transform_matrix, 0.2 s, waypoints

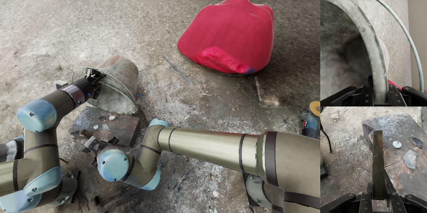R 163 264 112, 27 46 -84, 83 -56 -4, 24. L 439 255 280, 83 -19 -53, 51 -16 85, 18. Camera 70 -2 765, 43 1 -90, 1 -100 -1
right matrix: 0.494 0.826 0.271 0.163 0.684 -0.562 0.464 0.264 0.536 -0.044 -0.843 0.112; gripper: 0.024
left matrix: 0.250 0.506 0.825 0.439 0.968 -0.161 -0.195 0.255 0.034 0.847 -0.530 0.280; gripper: 0.018

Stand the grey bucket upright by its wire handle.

right matrix: 0.496 0.825 0.272 0.163 0.683 -0.564 0.464 0.264 0.536 -0.044 -0.843 0.112; gripper: 0.000
left matrix: 0.253 0.503 0.826 0.428 0.967 -0.163 -0.197 0.258 0.035 0.849 -0.528 0.278; gripper: 0.000
